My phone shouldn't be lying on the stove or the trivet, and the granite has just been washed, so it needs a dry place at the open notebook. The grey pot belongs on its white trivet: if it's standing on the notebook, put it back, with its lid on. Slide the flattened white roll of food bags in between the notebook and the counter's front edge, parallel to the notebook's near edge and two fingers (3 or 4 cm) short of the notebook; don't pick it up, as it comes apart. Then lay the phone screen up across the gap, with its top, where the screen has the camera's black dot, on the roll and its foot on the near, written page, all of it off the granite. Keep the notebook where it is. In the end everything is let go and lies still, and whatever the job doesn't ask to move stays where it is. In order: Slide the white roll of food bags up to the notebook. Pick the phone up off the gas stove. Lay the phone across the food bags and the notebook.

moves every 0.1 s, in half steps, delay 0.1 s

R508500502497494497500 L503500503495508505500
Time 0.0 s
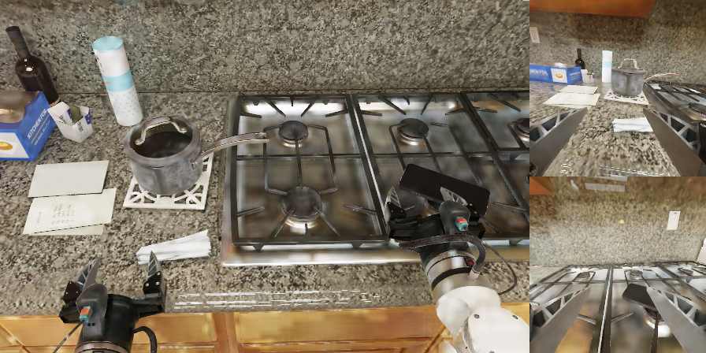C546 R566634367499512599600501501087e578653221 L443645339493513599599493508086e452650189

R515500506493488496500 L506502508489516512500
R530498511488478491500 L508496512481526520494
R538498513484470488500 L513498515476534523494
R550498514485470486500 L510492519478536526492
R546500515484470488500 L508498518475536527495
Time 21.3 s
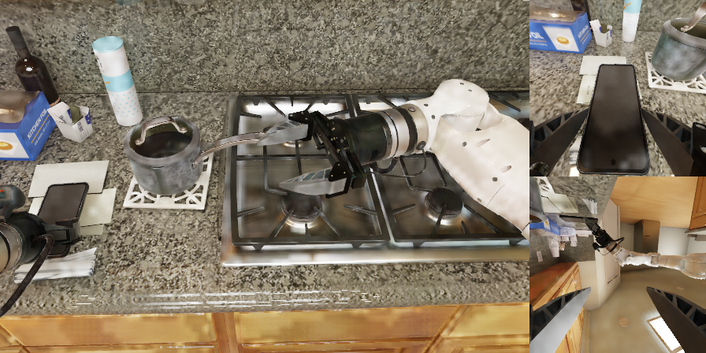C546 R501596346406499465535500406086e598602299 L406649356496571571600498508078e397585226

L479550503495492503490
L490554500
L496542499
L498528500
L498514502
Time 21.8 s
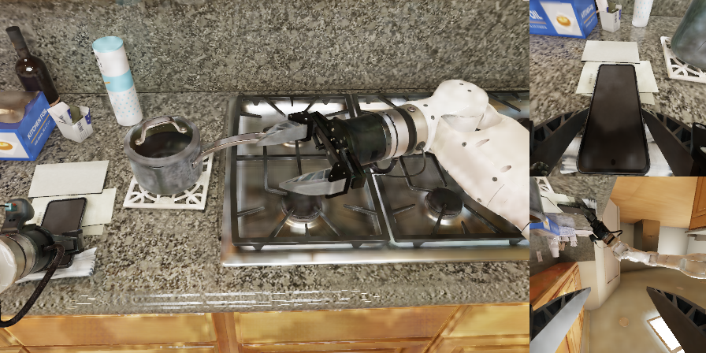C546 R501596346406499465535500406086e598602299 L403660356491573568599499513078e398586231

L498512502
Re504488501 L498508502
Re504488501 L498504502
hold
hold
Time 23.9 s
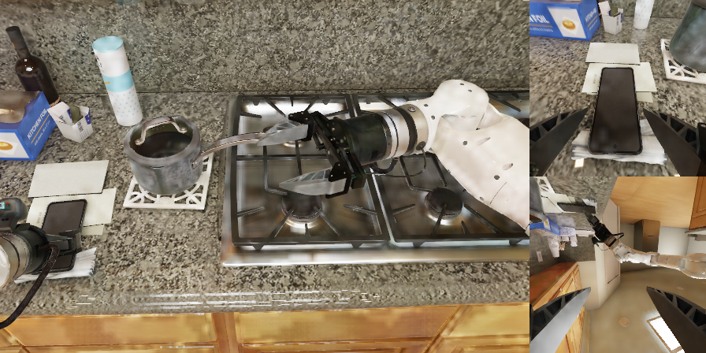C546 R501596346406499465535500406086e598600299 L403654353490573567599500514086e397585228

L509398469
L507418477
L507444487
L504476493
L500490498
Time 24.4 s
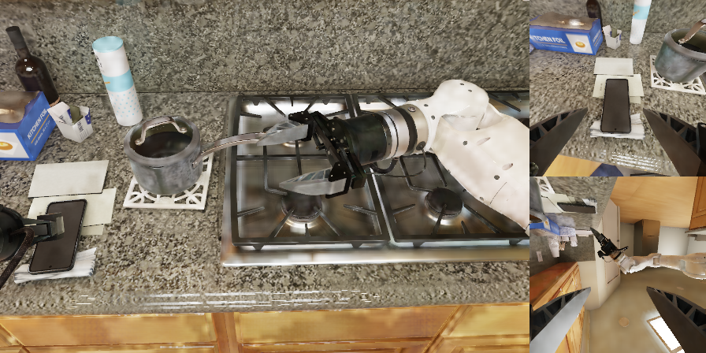C546 R501596346406499465535500406086e598600299 L404636347491573568599500514086e396583221

hold
hold
hold
hold
hold
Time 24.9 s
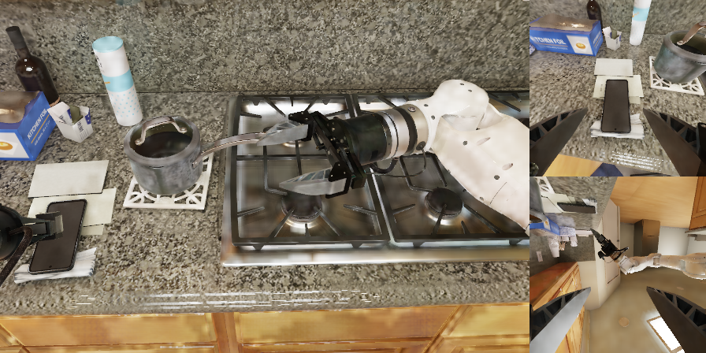C546 R501596346406499465535500406086e598600299 L404636347491573568599500514086e396583220

hold
hold
hold
hold
hold
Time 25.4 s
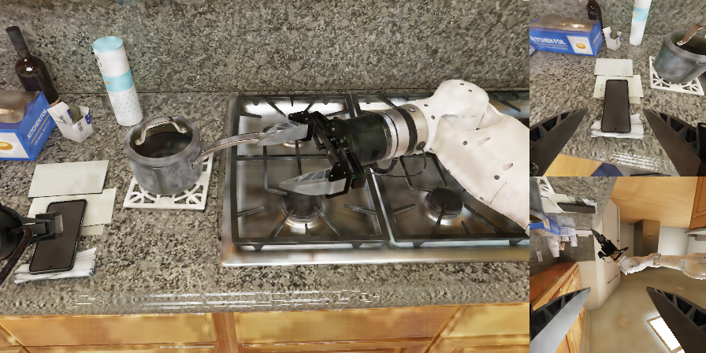C546 R501596346406499465535500406086e598600299 L404636347491573568599500514086e396583220

hold
hold
hold
hold
hold
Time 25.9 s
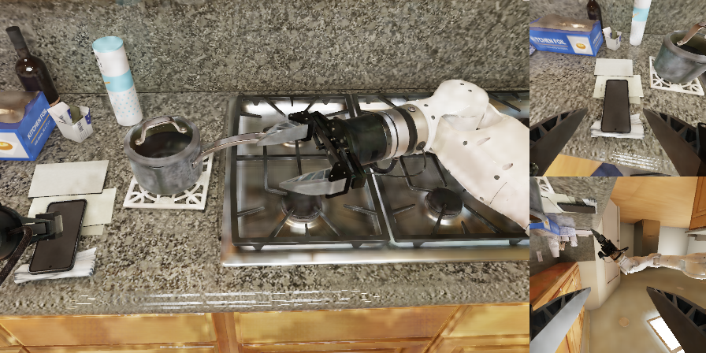C546 R501596346406499465535500406086e598600299 L404636347491573568599500514086e396583220

done
